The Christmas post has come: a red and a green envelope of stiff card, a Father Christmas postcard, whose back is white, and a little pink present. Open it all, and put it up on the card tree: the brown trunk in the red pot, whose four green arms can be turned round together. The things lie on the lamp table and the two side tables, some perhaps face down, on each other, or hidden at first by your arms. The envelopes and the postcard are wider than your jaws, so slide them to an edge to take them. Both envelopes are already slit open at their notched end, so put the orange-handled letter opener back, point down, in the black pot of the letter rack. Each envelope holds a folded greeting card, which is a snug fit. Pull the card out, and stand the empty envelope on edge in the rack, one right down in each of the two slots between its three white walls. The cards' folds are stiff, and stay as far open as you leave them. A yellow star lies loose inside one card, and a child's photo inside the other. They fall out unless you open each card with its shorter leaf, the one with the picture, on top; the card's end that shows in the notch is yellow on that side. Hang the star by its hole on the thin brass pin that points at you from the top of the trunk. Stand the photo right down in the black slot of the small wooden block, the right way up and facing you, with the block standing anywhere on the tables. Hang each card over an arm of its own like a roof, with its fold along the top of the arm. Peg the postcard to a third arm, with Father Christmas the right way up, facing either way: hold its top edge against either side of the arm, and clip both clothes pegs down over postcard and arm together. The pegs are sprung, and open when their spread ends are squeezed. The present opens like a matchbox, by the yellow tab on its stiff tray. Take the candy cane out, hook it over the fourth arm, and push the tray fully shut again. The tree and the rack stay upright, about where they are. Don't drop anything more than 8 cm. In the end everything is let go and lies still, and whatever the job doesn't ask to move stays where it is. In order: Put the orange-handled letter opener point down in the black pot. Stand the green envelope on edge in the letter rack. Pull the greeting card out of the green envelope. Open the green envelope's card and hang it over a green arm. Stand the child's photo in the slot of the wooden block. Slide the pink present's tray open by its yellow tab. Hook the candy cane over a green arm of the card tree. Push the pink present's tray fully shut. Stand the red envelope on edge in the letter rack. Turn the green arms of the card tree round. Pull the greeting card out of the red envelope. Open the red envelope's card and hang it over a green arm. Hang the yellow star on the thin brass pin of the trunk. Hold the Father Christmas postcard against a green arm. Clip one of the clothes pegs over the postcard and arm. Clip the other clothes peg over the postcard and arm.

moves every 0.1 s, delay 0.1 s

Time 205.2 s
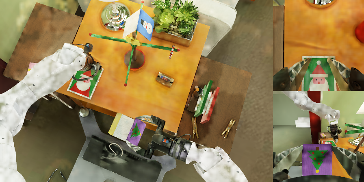C577 R495778276412529538540501592096e579694201 L448828359511596525593499463051e397724283

L499504510499500502500
L500507508
L501507506
L499507505
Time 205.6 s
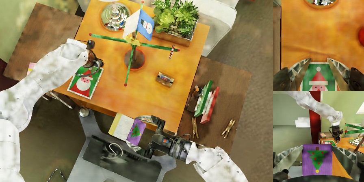C577 R495778276412529538540501592096e579694201 L448830362510597524593499463051e402723285

L499504504
L499504502
L498505501
L499505500e504495504
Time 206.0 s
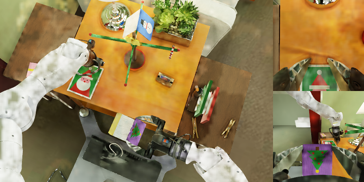C577 R495778276412529538540501592096e579694201 L448832363510597524593500463051e405723286

L499504500e503494504
L497503501
L498504499
L499504498
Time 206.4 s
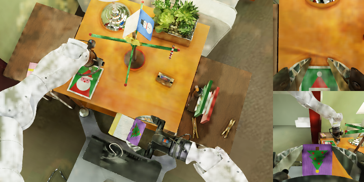C577 R495778276412529538540501592096e579694201 L449832364510596525593500463051e405722287

L498503497
L498503497
L498503497
L498503497
L498503497
L498503497
L498503497
L498503497
L498503497
L498503497
L498503497
L498503497
L498503496
L497503494
L497503493
L496503493
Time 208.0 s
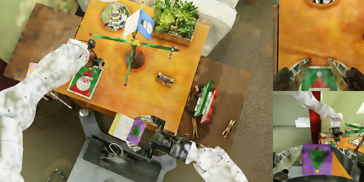C577 R495778276412529538540501592096e579694201 L448832363510596525593500463051e405722286

L496503494
L496502494
L494502487
L491502481e479496497
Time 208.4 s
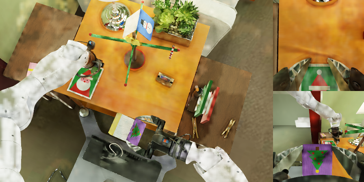C577 R495778276412529538540501592096e579693201 L448832361510596525593500463051e401721286

R488491503502500496490 L491502480e478495496
R477482507503501492490 L491503480
R471473507504500492490 L493502481
R471473508505500492490 L492502481
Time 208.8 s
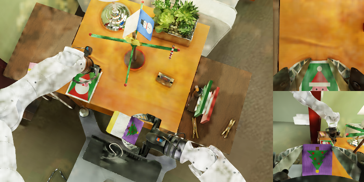C577 R489774278416536540541495591095e579690200 L445832354510596525593500463051e394720284

R471474511505501491490 L492502482
R471474510505501491490 L492502482
R471475512505500490490 L494502485
R471476514506501490490 L495502488
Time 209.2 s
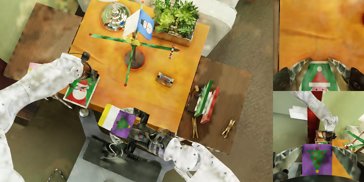C577 R479765284423546545542483589095e579685202 L442832348510596525593500463051e388720282

R472477514506501491490e495493517 L496502490
R482486505519489485490e497496510 L496502493
R492493501532478479490 L497502496
R498499499536475477490 L499490499500501501510
